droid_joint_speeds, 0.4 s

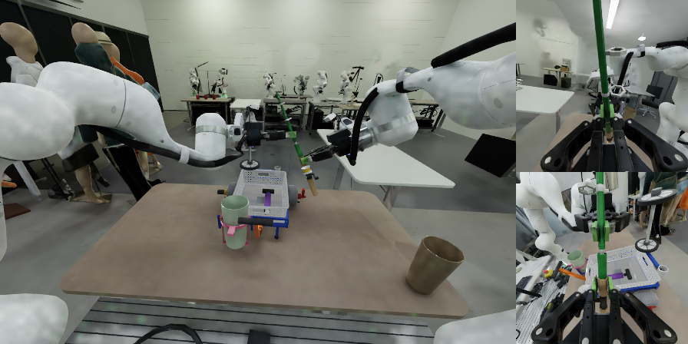R joints -10 1 13 -115 66 101 -97, 535 -161 288, -5 90 -43, 97 -7 -25, 21. L joints 8 23 -42 -97 -95 119 109, 560 -116 373, -5 -99 9, -97 7 24, 12. Camera -102 -27 571, 88 4 -47, 6 -100 1

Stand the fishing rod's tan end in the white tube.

[0.00, 0.00, 0.00, 0.00, 0.00, 0.00, 0.00, 1.00, -0.02, 0.03, 0.00, -0.02, -0.02, 0.02, 0.05, 1.00]
